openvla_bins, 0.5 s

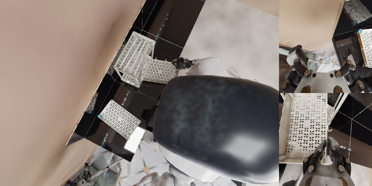R 251 -228 988, -81 -22 55, 15 -97 -17, 4. L -360 464 765, -61 -42 67, 65 -75 12, 120. Camera 1062, 0 -16 -99

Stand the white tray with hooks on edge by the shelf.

151 123 122 144 125 117 0 128 128 128 128 128 128 255
